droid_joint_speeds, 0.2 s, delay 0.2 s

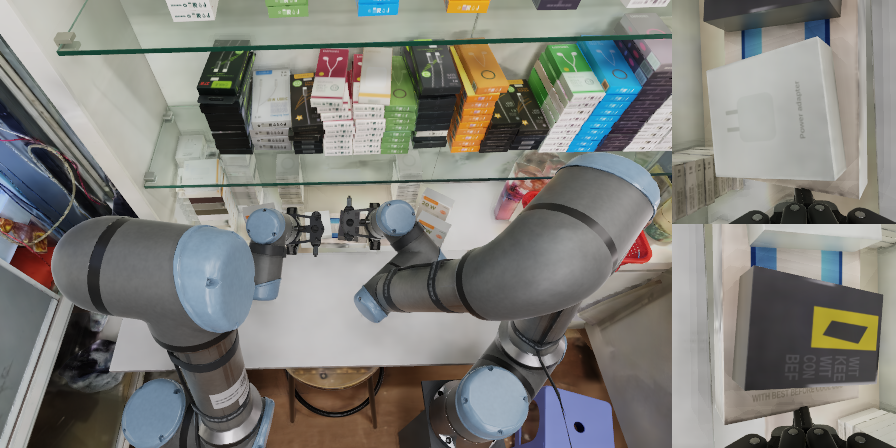R joints -47 -102 -140 -3 75 -50, 484 -129 176, 47 9 -88, 88 -4 47, 0. L joints -100 -107 -137 4 87 83, 480 71 173, 48 -14 -87, -87 4 -49, 0. Camera -114 -28 1127, 54 -1 -84, -3 -100 -1

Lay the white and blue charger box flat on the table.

[0.14, 0.12, -0.13, -0.03, -0.06, 0.14, 1.00, 0.00, 0.09, -0.14, 0.04, 0.00, 0.00, 1.00]
